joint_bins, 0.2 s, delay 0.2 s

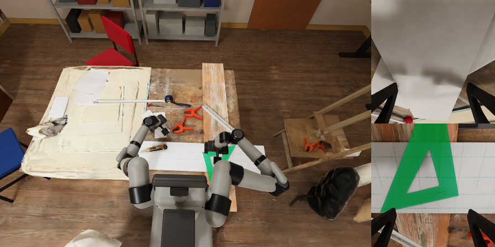R joints -4 74 -6 -141 -24 -50 -91, 309 -187 151, -1 0 -100, 2 100 0, 89. L joints -23 24 -23 -81 -78 -24 -71, 563 202 18, 27 14 -95, -69 72 -9, 89. Camera -192 -17 1304, 52 1 -86, 3 -100 1

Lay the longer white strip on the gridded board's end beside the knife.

128 128 128 128 128 128 128 252 127 125 128 131 127 128 128 253
